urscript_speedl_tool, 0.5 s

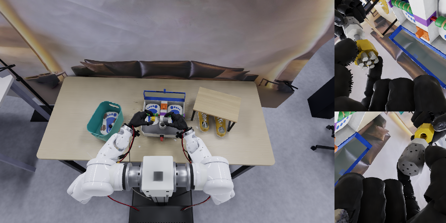R -1 1087 557, -100 -8 2, -2 2 -100, 27, tips -43 -127 196, -22 -158 195, -42 -128 96, -29 -131 86, -8 -124 84. L -84 1083 557, 100 8 -1, 1 1 100, 28, tips -16 134 200, -11 166 186, -28 134 93, -16 135 89, 2 128 78. Camera 1279, 1 87 49, 100 -1 0

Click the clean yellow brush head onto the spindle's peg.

speedl(in_tool([0.000, 0.000, 0.000, 0.00, 0.00, 0.00]), a=5) # right
rq_move(255) # right
set_thumb([0.000, 0.000, 0.000]) # right
set_index([0.000, 0.000, 0.000]) # right
set_middle([0.000, 0.000, 0.000]) # right
set_ring([0.000, 0.000, 0.000]) # right
set_little([0.000, 0.000, 0.000]) # right
speedl(in_tool([-0.001, 0.001, 0.036, 0.00, 0.00, 0.00]), a=5) # left
rq_move(255) # left
set_thumb([0.000, 0.000, 0.000]) # left
set_index([0.000, 0.000, 0.000]) # left
set_middle([0.000, 0.000, 0.000]) # left
set_ring([0.000, 0.000, 0.000]) # left
set_little([0.000, 0.000, 0.000]) # left
